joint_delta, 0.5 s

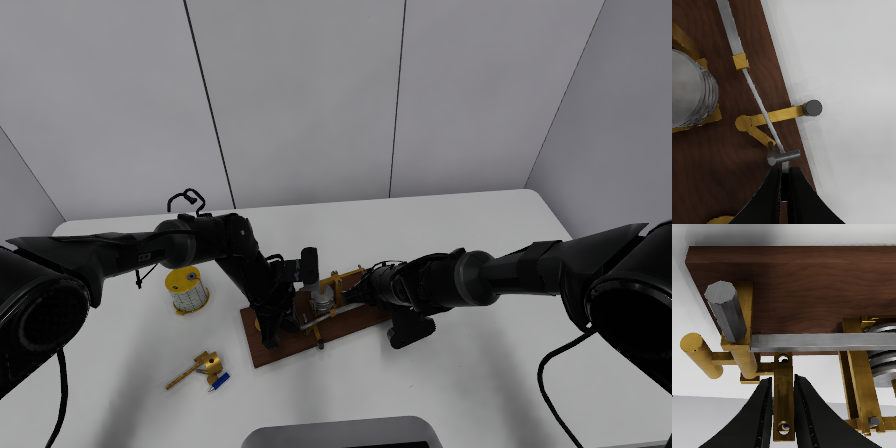R joints 32 109 -53 -86 9 -83, 385 -97 80, 60 21 -77, -30 95 2, 10. L joints -30 119 -79 -24 50 76, 331 43 60, -6 -35 -94, -100 1 6, 3. Camera -36 -13 635, 73 -4 -69, -7 -100 -1

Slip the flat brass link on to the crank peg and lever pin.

R499508494488495504490 L500500500500500500497
